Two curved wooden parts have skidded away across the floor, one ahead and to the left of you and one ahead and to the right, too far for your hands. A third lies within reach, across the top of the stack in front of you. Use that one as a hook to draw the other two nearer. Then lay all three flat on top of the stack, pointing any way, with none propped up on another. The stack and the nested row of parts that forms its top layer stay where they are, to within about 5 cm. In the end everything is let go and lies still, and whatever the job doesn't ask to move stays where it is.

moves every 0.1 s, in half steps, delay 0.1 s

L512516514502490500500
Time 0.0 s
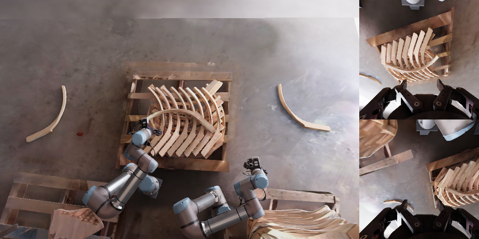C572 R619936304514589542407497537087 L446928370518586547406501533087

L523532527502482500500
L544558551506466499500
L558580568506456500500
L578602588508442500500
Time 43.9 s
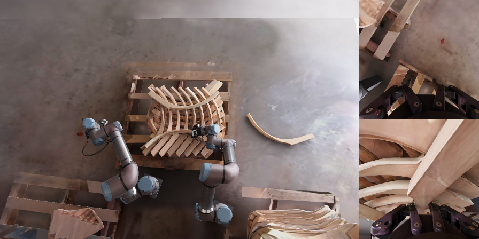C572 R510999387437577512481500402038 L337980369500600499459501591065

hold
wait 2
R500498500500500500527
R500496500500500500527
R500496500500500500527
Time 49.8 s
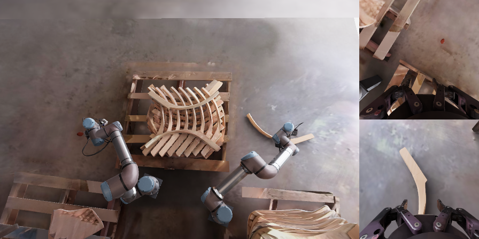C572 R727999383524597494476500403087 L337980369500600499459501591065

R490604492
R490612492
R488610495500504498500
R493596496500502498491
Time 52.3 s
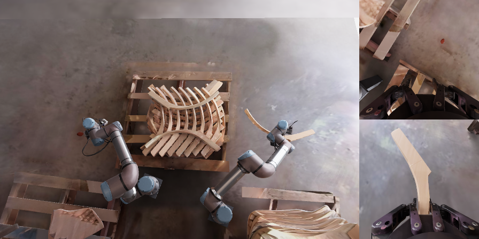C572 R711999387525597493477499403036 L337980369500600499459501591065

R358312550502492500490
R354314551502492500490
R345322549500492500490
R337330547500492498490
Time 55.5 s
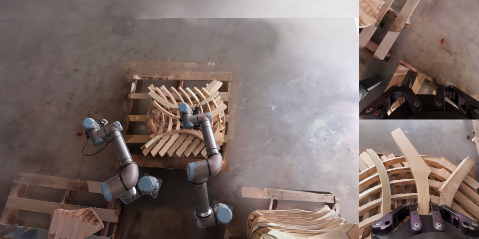C572 R516999412527596501506499400036 L337980369500600499459501591065

R472582505
R486566503
R494552500
R496538501
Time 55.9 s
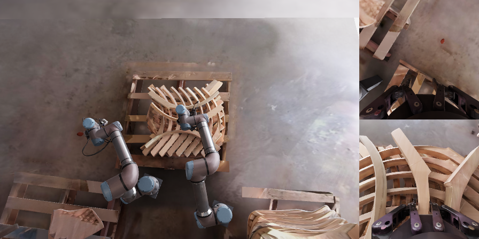C572 R513999412526596501506499400036 L337980369500600499459501591065

R498524500
R498514500
R498508500
R500506500
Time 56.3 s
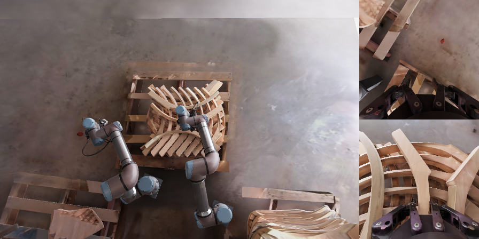C572 R513999413526596501506500400036 L337980369500600499459501591065

R500506498
R500504498
R500504498
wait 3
R500502500500500500528
R500500500500500500528
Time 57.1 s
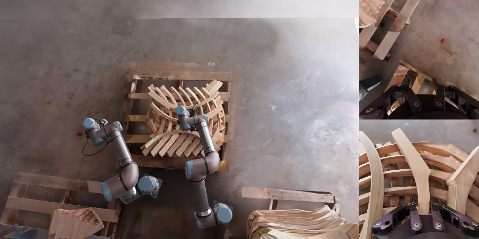C572 R513999413526596501506500400036 L337980369500600499459501591065

R500500500500500500528
R500498500500500500528
R500476500500500500526
R500454498500500500512
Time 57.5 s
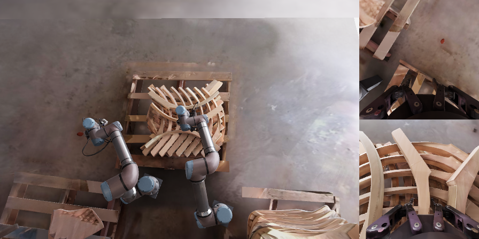C572 R513999413526596501506500400065 L337980369500600499459501591065

R500418494
R501386489
R510366467
R515354447
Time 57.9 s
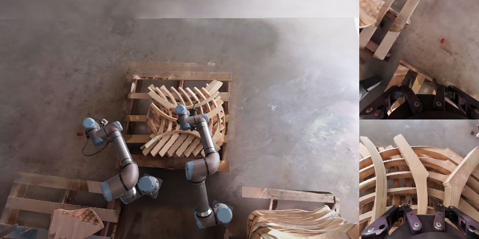C572 R513999411526596501506499400065 L337980369500600499459501591065

R523360426
R527374411
R526396415
R526416421
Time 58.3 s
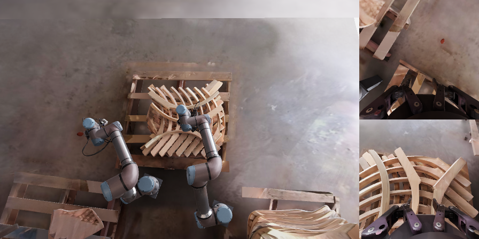C572 R515999403526596501506500400065 L337980369500600499459501591065

R519442444
R512464464
R507480480
R503488489
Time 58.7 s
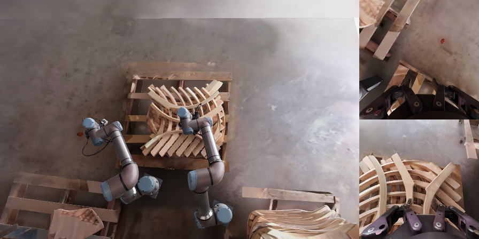C572 R517998397526596501506500400065 L337980369500600499459501591065

R502494493
R501496498
R501496498
hold
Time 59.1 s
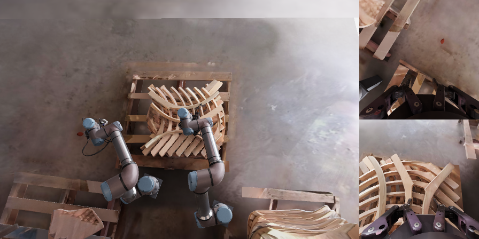C572 R518998396526596501506500400065 L337980369500600499459501591065

hold
hold
hold
hold
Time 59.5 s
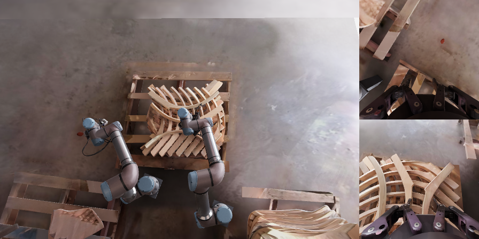C572 R518998396526596501506500400065 L337980369500600499459501591065

hold
hold
hold
hold
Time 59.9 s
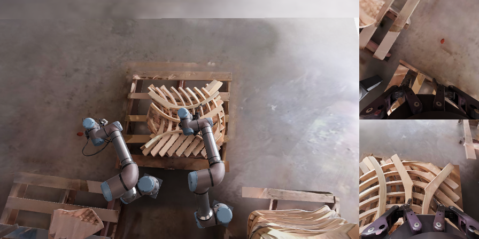C572 R518997396526596501506500400065 L337980369500600499459501591065

hold
hold
hold
hold
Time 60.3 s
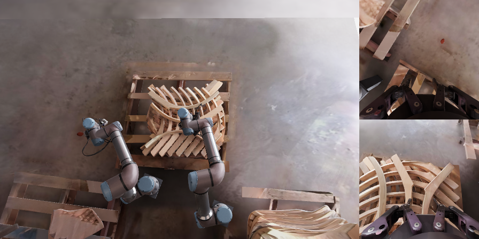C572 R518997396526596501506500400065 L337980369500600499459501591065

done
